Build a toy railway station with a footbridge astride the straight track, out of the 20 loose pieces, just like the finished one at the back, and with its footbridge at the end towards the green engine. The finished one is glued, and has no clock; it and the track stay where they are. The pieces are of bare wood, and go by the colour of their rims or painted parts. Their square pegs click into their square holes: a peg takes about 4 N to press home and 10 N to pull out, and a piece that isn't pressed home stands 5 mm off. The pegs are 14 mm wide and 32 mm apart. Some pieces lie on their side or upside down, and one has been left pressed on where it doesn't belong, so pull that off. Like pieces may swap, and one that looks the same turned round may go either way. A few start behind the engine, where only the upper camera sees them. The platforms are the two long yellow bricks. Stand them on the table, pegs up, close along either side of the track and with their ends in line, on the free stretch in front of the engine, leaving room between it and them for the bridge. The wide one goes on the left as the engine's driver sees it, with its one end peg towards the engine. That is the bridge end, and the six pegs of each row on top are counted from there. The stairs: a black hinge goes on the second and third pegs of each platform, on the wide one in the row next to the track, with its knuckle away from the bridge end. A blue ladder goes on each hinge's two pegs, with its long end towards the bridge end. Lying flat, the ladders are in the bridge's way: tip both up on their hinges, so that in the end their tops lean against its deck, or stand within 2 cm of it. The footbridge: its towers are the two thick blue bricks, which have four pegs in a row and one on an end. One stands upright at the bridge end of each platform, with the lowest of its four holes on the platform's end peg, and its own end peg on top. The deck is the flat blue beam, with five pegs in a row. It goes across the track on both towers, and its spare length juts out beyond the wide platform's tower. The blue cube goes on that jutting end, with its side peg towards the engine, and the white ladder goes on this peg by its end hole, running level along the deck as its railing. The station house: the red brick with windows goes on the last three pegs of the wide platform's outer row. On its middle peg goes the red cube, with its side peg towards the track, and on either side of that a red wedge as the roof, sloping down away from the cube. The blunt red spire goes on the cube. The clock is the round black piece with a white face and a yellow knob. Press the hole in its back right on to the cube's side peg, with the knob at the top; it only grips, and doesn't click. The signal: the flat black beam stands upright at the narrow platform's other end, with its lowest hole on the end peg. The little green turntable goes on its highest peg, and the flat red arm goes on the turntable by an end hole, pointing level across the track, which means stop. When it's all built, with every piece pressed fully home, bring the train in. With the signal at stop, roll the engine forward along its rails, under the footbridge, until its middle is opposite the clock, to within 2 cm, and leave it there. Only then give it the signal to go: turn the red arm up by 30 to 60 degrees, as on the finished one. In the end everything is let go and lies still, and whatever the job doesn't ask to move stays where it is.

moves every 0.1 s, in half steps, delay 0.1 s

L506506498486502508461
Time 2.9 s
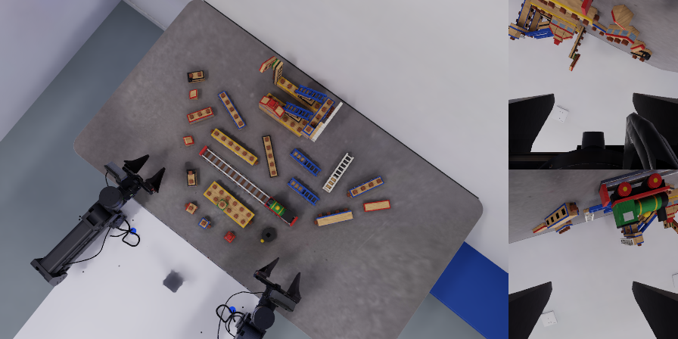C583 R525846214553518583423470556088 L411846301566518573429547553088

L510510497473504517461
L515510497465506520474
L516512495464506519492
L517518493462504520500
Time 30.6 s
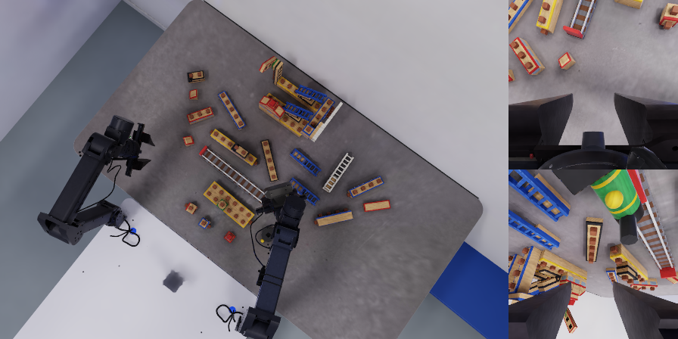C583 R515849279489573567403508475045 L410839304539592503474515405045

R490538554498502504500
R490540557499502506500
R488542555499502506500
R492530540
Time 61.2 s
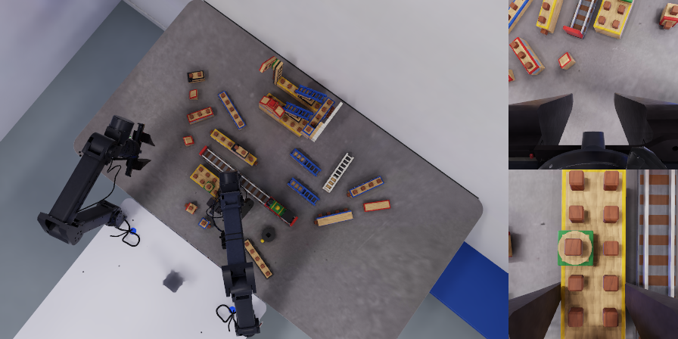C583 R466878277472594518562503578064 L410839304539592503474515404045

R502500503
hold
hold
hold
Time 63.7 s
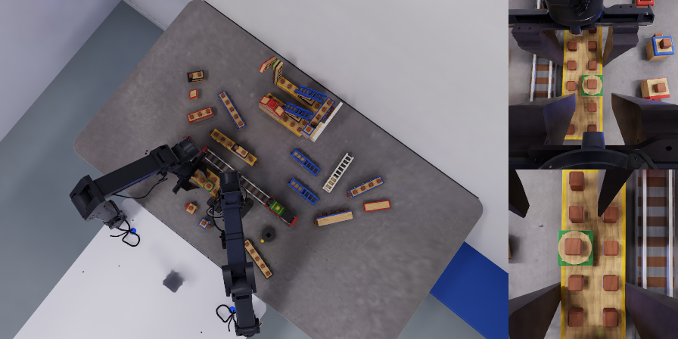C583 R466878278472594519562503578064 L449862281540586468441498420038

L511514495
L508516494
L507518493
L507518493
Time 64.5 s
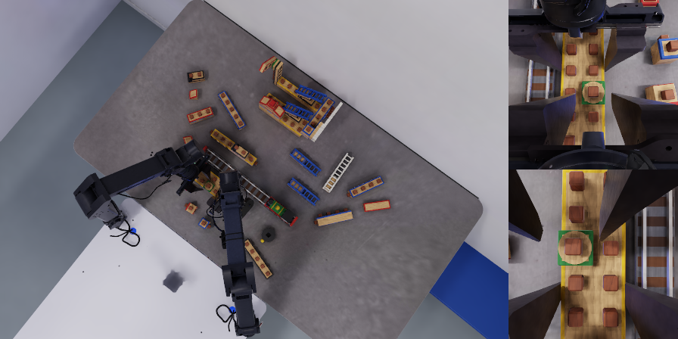C583 R466878278472594519562503578064 L452866280541585467440498420038

L500504497
L500504497
hold
hold
hold
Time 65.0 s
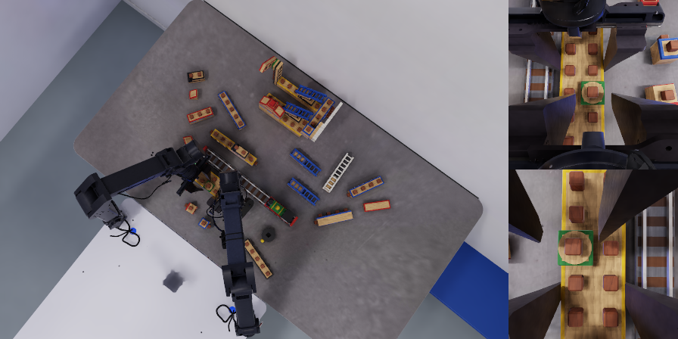C583 R466878278472594519562503578064 L452866280540585467440497420038

hold
L503508498
L505516496497498500500
L505520496
L505518496
L506514498
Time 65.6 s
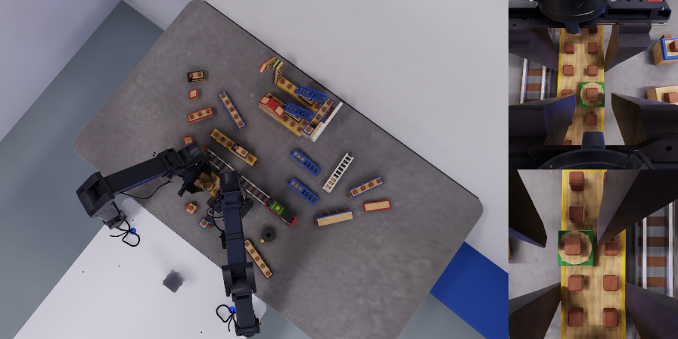C583 R466878278472594519562503578064 L452869279540585466441496419038

L506514498
L505514496
L504514495
L503512498
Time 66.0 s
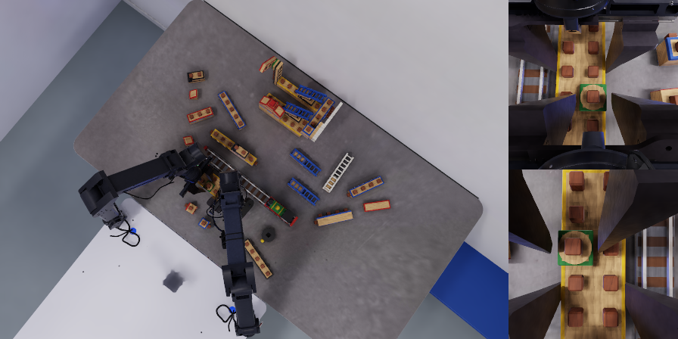C583 R466878278472594519562503578064 L453872279541585466441496419038

L503510498
L502506499500500500462
L500502500500500500462
L500502500500500500471
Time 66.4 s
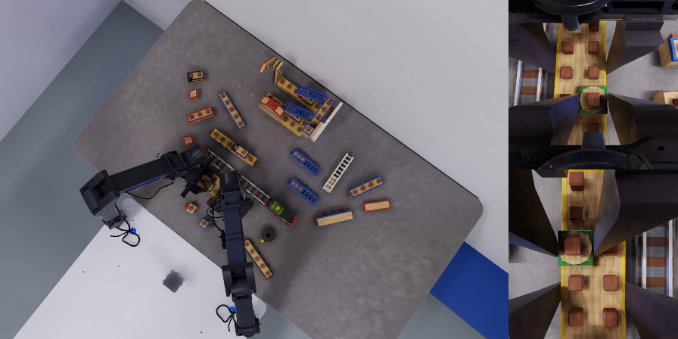C583 R466878278472594519562503578064 L454873278541585466441496419031

L500502500500500500471
L500502500500500500471
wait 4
R503512490496500498490
R506522481489500495490
R510530473485500493490 L507492500499500496490
R514540465481500491490 L517482500500502490490
R517548458480502490490 L522476499495502486490
R519554451476502488490 L529468499490502483490
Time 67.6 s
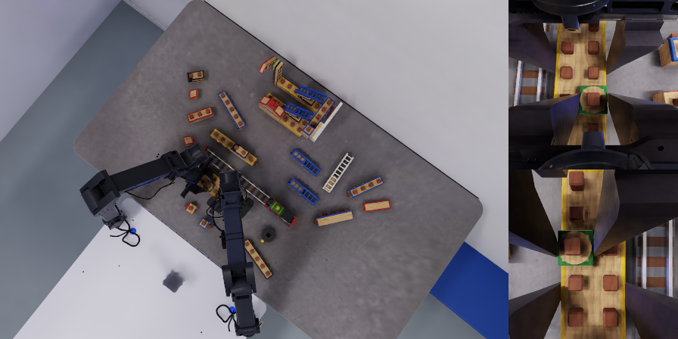C583 R466878278472594519562503578064 L454873278541585466441496419031

R520558449473502487490 L533462498495502476490
R523560446472502486490 L537458500502504472490
R523558446473502487490 L542454499506504474490
R523558446473500487490 L544452500508504480490
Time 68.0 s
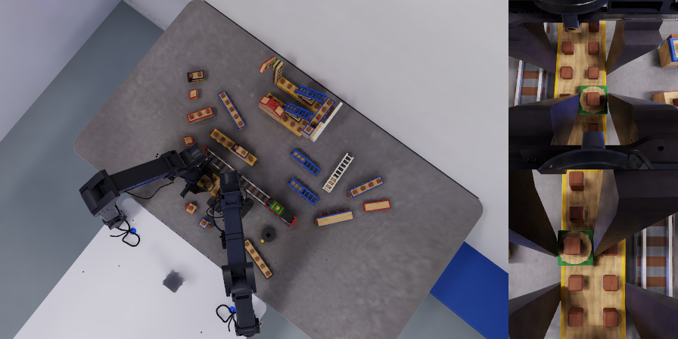C583 R466878278472594519562503578064 L454873278543584466441497419031

R521556448473500487490 L542452499500502483490
R520556446473500487490 L538452502492502486490
R518552450476500488490 L528454497492502486490
R517546455479500488490 L518454497495502484490
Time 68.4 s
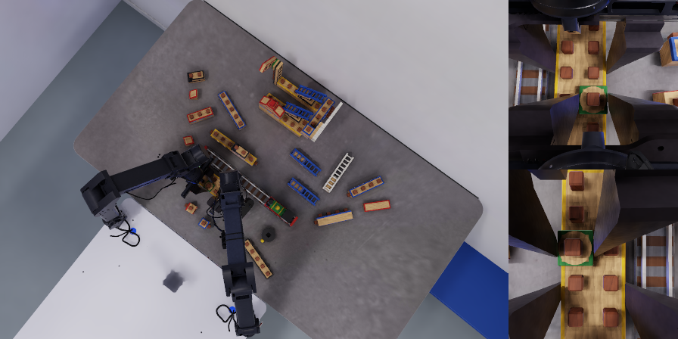C583 R466878278472594519563503578064 L454873278539586467441496419031

R518546457479500488490 L518456497495502484490
R516542461480500490490 L510458497496500488490
R513538463481500491490 L506470498498500494490
R513534466484500492490 L490488500501500504490
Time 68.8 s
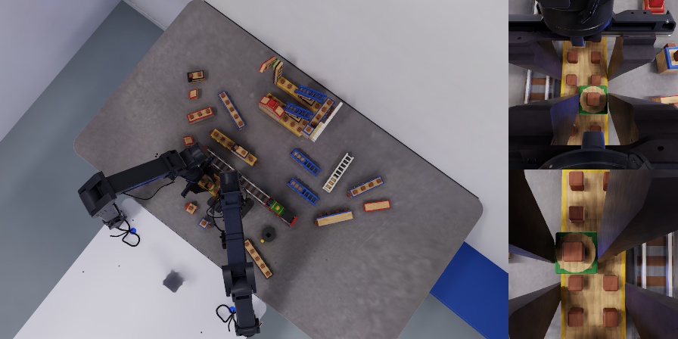C583 R466878278472594519563503578064 L456868278543583466441498419031

R512532469484500492490 L486492501500500507490
R510530473487500492490 L491492501
R510526476488498494490 L497490502
R508526477488498494490 L500490503
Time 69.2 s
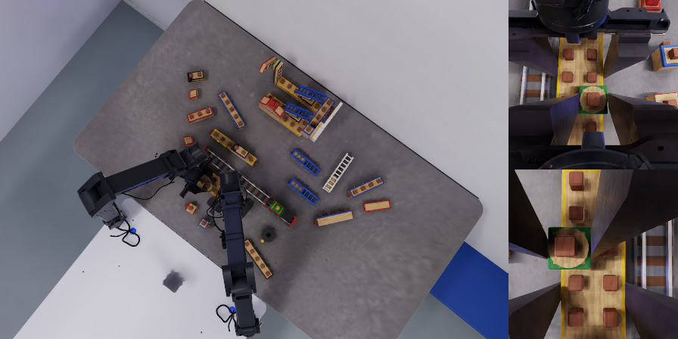C583 R466878278472594519563503578064 L454868278541584465441495419031

R508526477488500494490 L500490503
R510528476488500494490 L500490503
R510528476488500494490 L500492503
R508528477488500494490 L498496501
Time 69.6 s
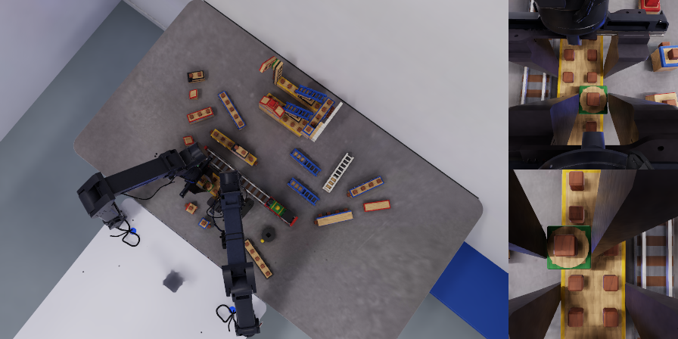C583 R466878278472594519563503578064 L454867278541585465441495419031

R508528477488500494490
R510526476488500494490
R508526477488498494490
R508528477488498494490
R510528476488500494490
R510526476488500494490
R508528477488500494490
R510528476488500494490
R510528476488500494490
R503510490495498496490
R498494504503498500490
R498496501
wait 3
R498500501500498500514
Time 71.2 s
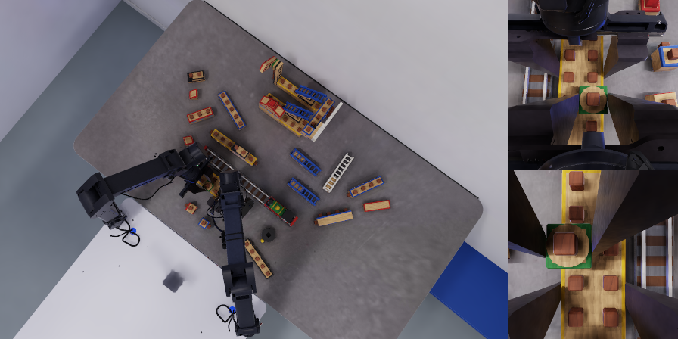C583 R466878278472594519563503578064 L454867278541585466441496419031

R498500501500498500514
R498498501500498500512
R487492499500498507500
R484492499500498507500
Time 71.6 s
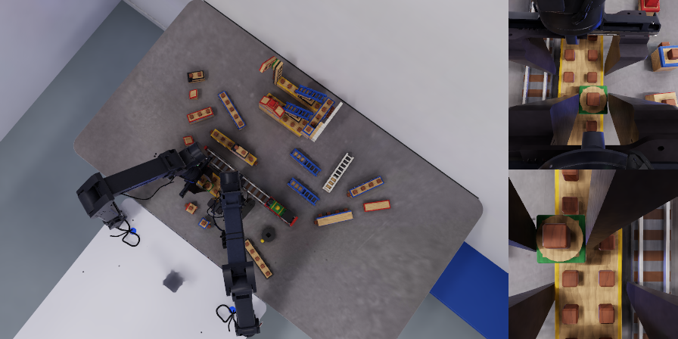C583 R468879278475595519563501578076 L454867278541585466441496419031

R488494501
R491494501
R496492501
R498490501
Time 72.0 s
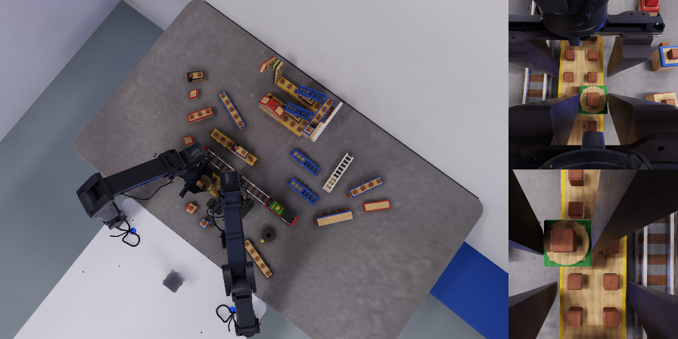C583 R467879278473594518562503578076 L454867278541585466441496419031

R505470496
R510452493
R528446477
R545456460500500497500
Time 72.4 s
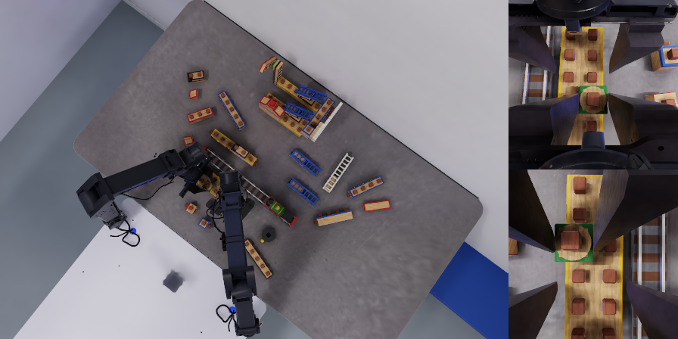C583 R468873277472594519562502578076 L454867278541585466441496419031

R549470455
R549478452501498494500 L507494493
R552480450504498495500 L513486483500504500490
R557480449504498495500 L515480477500506500490
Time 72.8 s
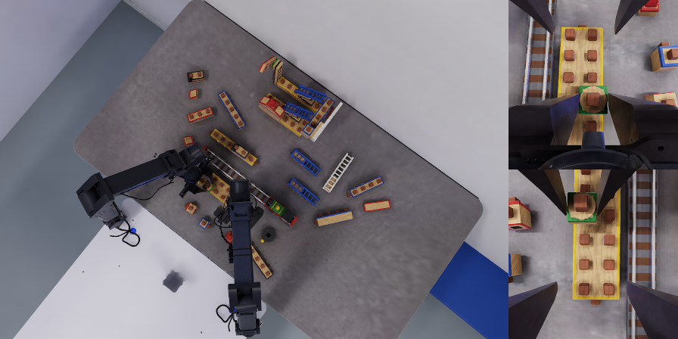C583 R476866268473594520562501578076 L454867277541585466441496420031

R539486469 L511486485
R536488469505500496500 L519490471500506500490
R543486457506502495500 L530490456500510500490
R557478449508502494500 L537488446502512499490
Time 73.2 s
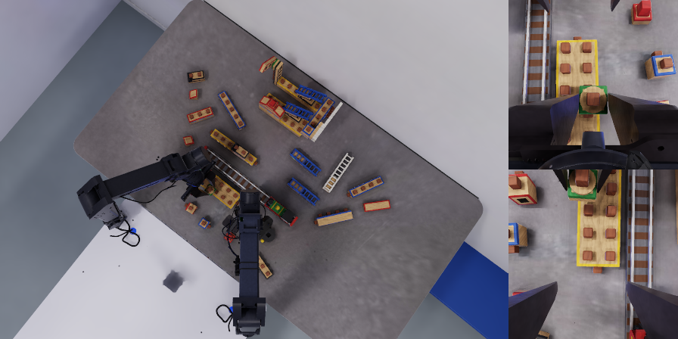C583 R484863261475594522562498579076 L457864273539585465437497422031

R540484471506502495500 L524496465500506500490
R538486470506502495500 L527498463498506501490
R545486460508502494500 L536500454498508501490
R558478450511504492500 L543498437498512501490
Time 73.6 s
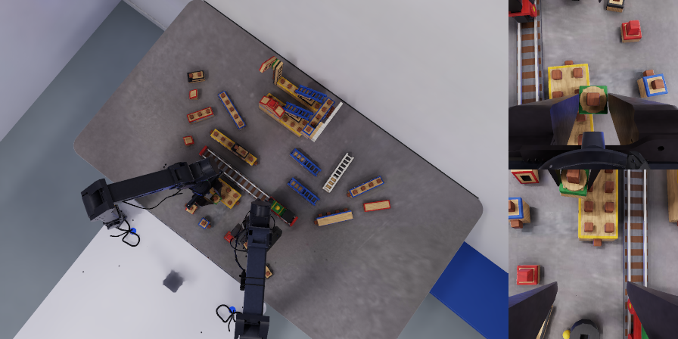C583 R492859253478594526563493577076 L462863265537585463432497426031

R539484469508502494500 L529498459500506500490
R538486470508504494500 L531500460500506500490
R545484460511506492500 L536502454501506502490
R558476450513508491500 L543502437500510500490
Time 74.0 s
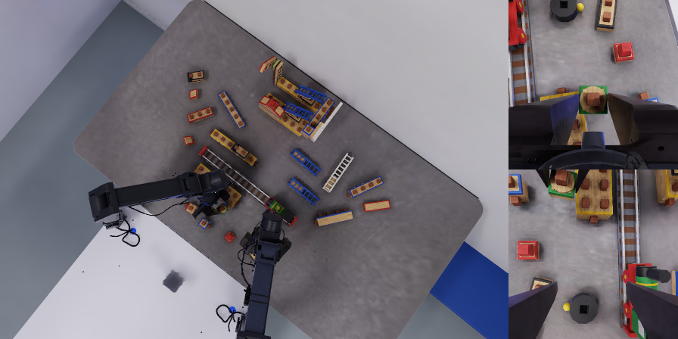C583 R500856246481593532565487575076 L468862256535585461428497431031

R538484470509506491500 L528500457
R538486470510506490500 L529502462498504501490
R547484459512508489500 L536504454500504503490
R559476452515512487500 L541506438500508503490
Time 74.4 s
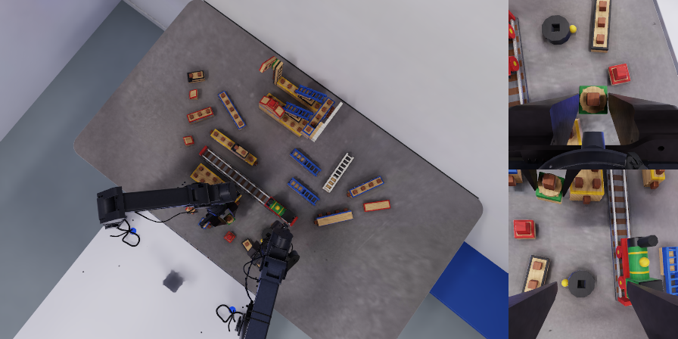C583 R508852238488591539568479570076 L474862248533585459425498434031

R538484470510506490500 L527506456
R538484470511508487500 L525510462
R548480460511512485500 L531512458501502502490
R559474452514516482500 L539512442500504500490
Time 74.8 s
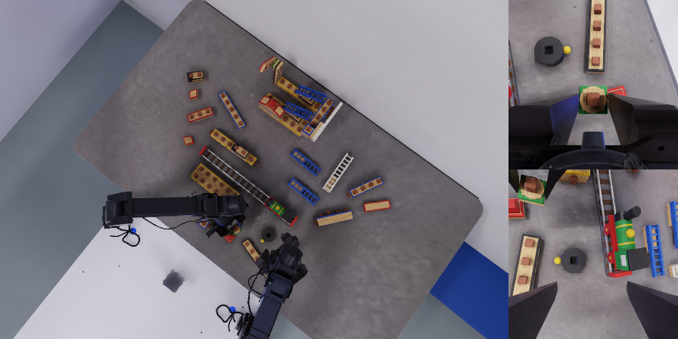C583 R516849231496589546571470564076 L480863239531586458422497437031

R541484468509510486500 L527508458
R539486469508510484500 L522514469498502501490
R549480462509512481500 L525520470
R557474456510516480500 L526524461
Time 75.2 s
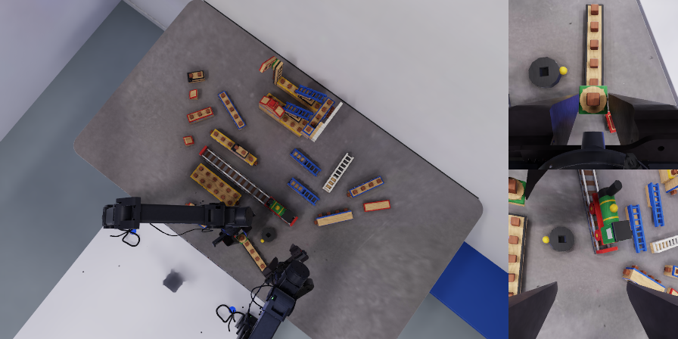C583 R524845224508585552573460555076 L484865232530585457421497439031

R537484473507510485500 L517516473
R530488476505508486500 L512516489
R532486476505510486500 L509522496
R534484475505510486500 L508526494
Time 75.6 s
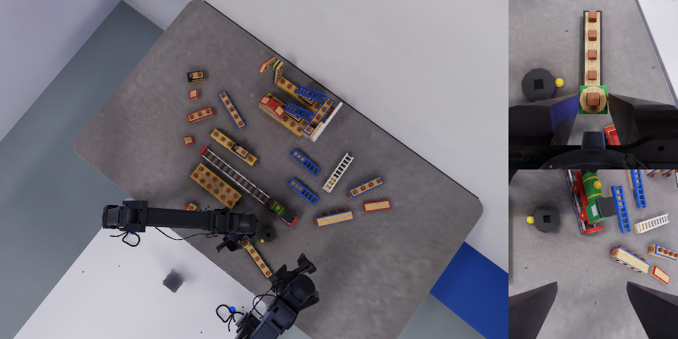C583 R531842217519582554573452548076 L487868228529585457420497440031

R529486479503508488500 L503524493
R522490486503504490500 L501518494
R517490490503504490500 L501514494
R516492491504504492500 L501510494
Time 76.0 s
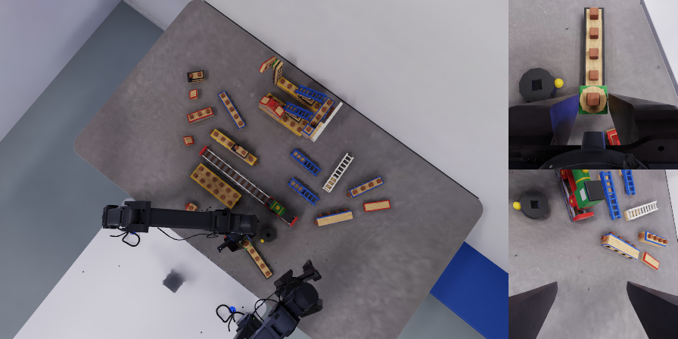C583 R535840213525580554573448544076 L488870228530585457421497439031

R516490491501504492500 L501510494
R516490491501504492500 L502508496
R517490490501504492500 L500508497
R519490489501506492500 L500504497
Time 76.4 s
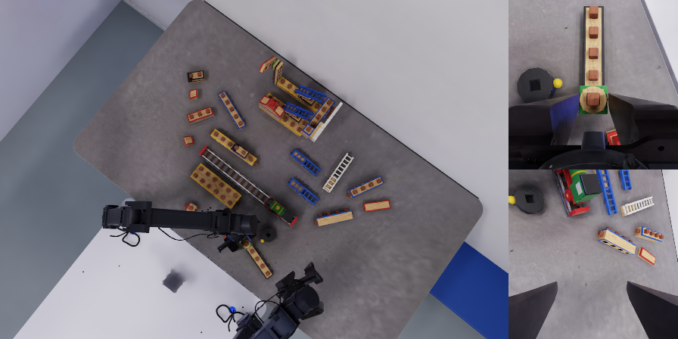C583 R537840212528579554573446542076 L488871227529585457421497439031

R513492493503504493500
R509492499503502493500
R507494500
R507496500
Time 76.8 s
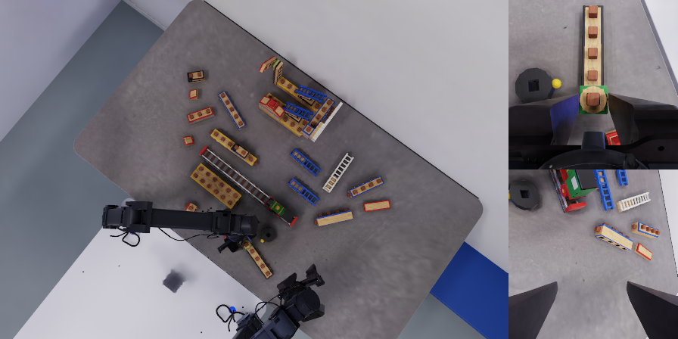C583 R538839211531579554573445540076 L487871227529585457421496439031

R506496501
R506496501
R506496501
hold
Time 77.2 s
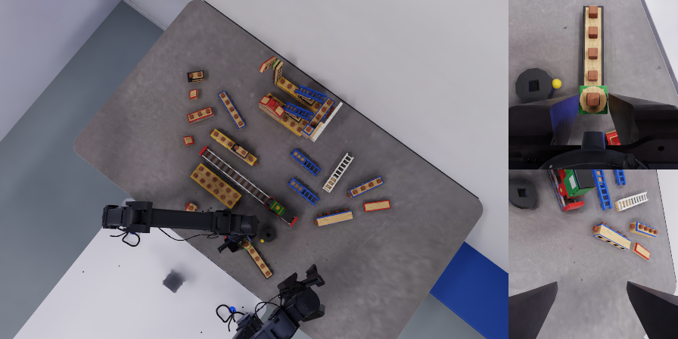C583 R539839211532578554572443540076 L488871227529585457421496439031

hold
hold
hold
L501506502501502502490
L501510502502502503490
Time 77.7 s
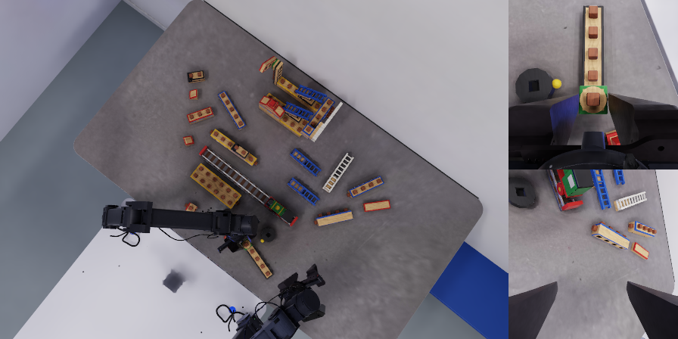C583 R539839211532578554572443539076 L488871227529585457421496439031

L498512501
L496510501
L497508500
L498508501
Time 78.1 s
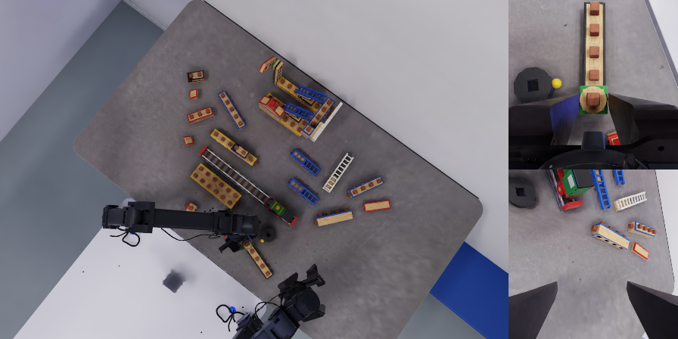C583 R539839211532578554572443539076 L488873227528586457421496439031

L496510501
L496512501
L496514501
L496514501
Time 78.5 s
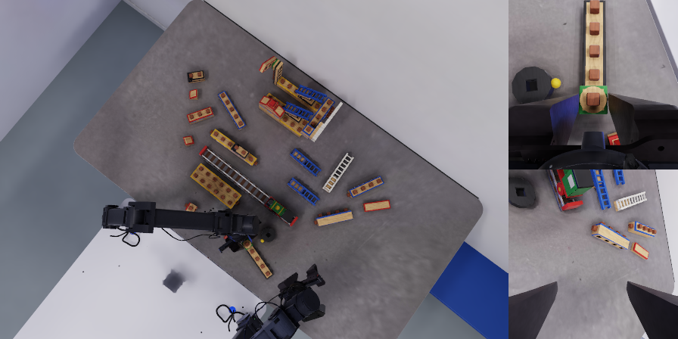C583 R539839211532578554572443539076 L488874227528586457421496439031

L494512502
L492512503
L491512504
L491510504504500505490
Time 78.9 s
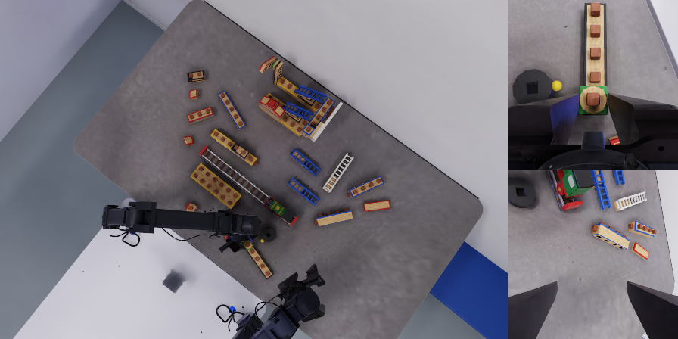C583 R539839211532578554572443539076 L489874227529585456420496440031

L491512504504500505490
L491510504504500505490
L491510504
L491510504
L492510506
L494510505
L494508505
L494508505
L494508505
L495508504
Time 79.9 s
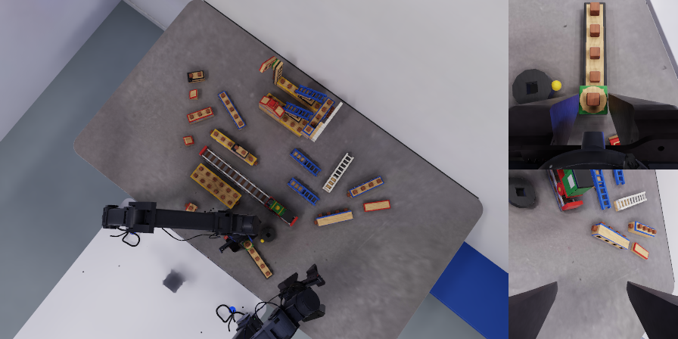C583 R539839211532578554572443539076 L489874227529585457420496440031

L495506504
L495506504
L495506504
L495506504
L495506504
L495506504
L495506504
L495506504
L489520505504500505490
L485534506504500509490
L479542508504498512490
L474550512502498516490
L474548512505498514490
L472548513510498510490
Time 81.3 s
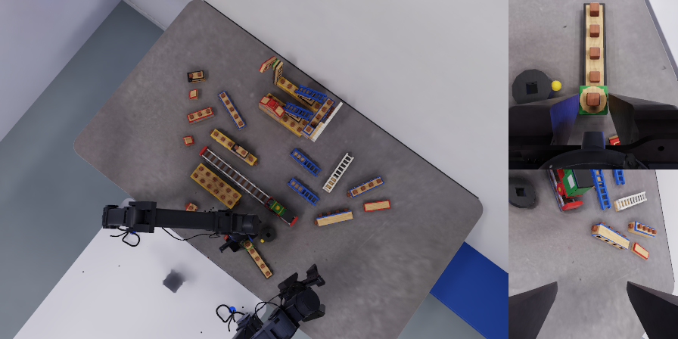C583 R539839211532578554572443539076 L489874227529585455420496440031

L474548512514498512490
L474548512517498517490
L475548513514496519490
L476548518510496520490
